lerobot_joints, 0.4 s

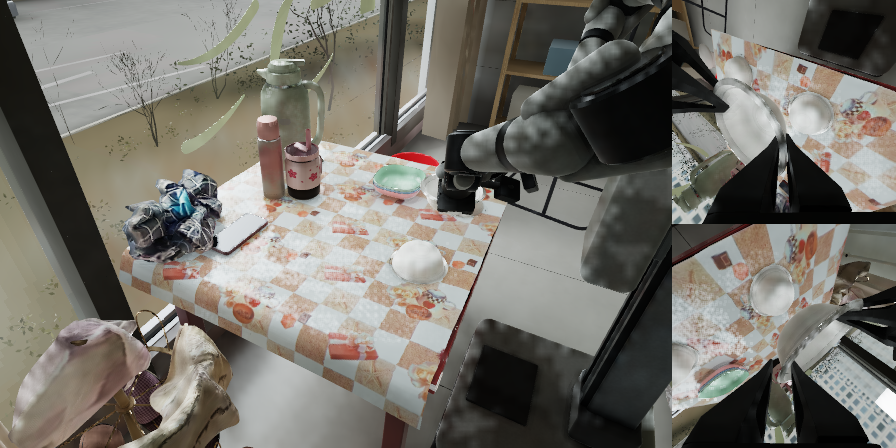R joints -73 66 -116 -139 -61 29 -23, 283 -41 196, 54 42 -73, 21 78 60, 22. L joints -66 72 -90 -128 -40 -18 -27, 285 68 192, 12 -52 -85, -26 81 -53, 7. Camera 130 821 673, 40 -71 -58, -87 -49 0
{"right_j1.pos": -72.6, "right_j2.pos": 66.1, "right_j3.pos": -116.0, "right_j4.pos": -139.0, "right_j5.pos": -60.9, "right_j6.pos": 28.8, "right_j7.pos": -22.5, "right_grip.pos": 24, "left_j1.pos": -66.3, "left_j2.pos": 72.0, "left_j3.pos": -90.3, "left_j4.pos": -127.8, "left_j5.pos": -39.6, "left_j6.pos": -18.0, "left_j7.pos": -26.9, "left_grip.pos": 8}

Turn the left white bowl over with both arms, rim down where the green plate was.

{"right_j1.pos": -72.6, "right_j2.pos": 66.1, "right_j3.pos": -116.1, "right_j4.pos": -138.7, "right_j5.pos": -61.0, "right_j6.pos": 28.8, "right_j7.pos": -21.9, "right_grip.pos": 7, "left_j1.pos": -66.2, "left_j2.pos": 72.2, "left_j3.pos": -90.5, "left_j4.pos": -127.9, "left_j5.pos": -39.6, "left_j6.pos": -17.7, "left_j7.pos": -26.7, "left_grip.pos": 7}
